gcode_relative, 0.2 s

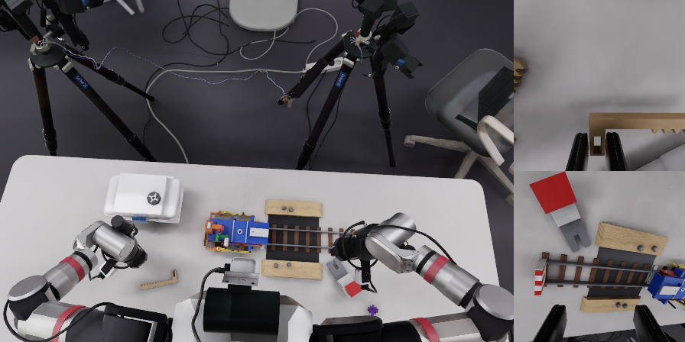R 262 -278 194, 1 27 -96, -21 94 26, 60. L 242 394 56, 0 0 -100, 67 75 0, 14. Camera 46 -34 1358, 37 2 -93, 5 -100 -1

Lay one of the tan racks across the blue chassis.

T1 G91 G1 X0.0 Y0.0 Z0.0 A0.0 B0.0 C0.0 S61.1
T2 G91 G1 X1.5 Y-16.4 Z41.9 A0.1 B-0.3 C-3.3 S0.0
